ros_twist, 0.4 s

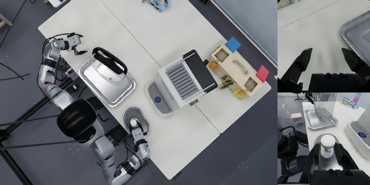R 169 -141 79, 34 86 -38, 93 -36 3, 32. L 256 374 55, 72 -25 -65, -43 -89 -13, 82. Camera 163 -183 1356, 10 11 -99, 74 -67 0

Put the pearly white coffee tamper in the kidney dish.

right_twist: {linear: {x: -0.003, y: -0.001, z: -0.018}, angular: {x: -0.01, y: 0.00, z: 0.01}}
right_gripper: {position: 0.000}
left_twist: {linear: {x: 0.000, y: 0.000, z: 0.000}, angular: {x: 0.00, y: 0.00, z: 0.00}}
left_gripper: {position: 0.082}
